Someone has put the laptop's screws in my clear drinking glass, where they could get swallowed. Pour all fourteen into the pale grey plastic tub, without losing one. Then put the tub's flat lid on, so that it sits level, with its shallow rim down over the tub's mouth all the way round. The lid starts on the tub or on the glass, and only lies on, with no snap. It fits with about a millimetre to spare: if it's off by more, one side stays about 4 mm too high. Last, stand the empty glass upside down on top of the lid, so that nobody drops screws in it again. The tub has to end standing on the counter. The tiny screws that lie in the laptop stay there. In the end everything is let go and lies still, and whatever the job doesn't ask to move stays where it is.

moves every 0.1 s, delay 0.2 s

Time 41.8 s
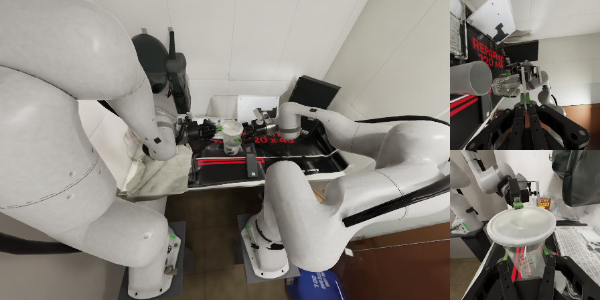C550 R518640390404521482481500598066e627572305 L502623386594506535505400503005e445517300

L473498487500495501495
L485499493499497500495
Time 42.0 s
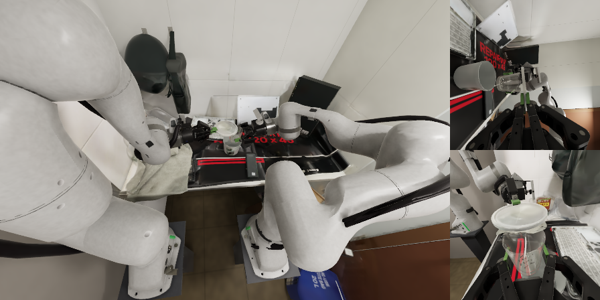C550 R518640390404521482481500598066e627572305 L495622383591507540507400504005e442515294

L489499494499497501495
L489500495500496501495
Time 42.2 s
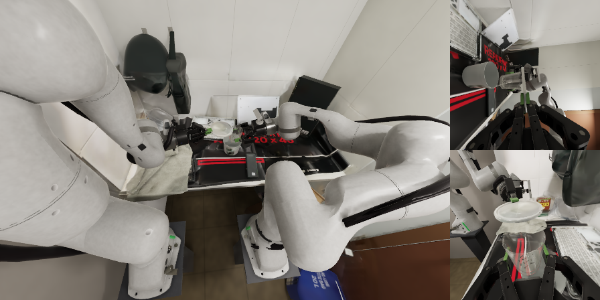C550 R518640390404521482481500598066e627572305 L490622381590508543507400504005e440514291

L486498493500496501495
L489499493500497501495
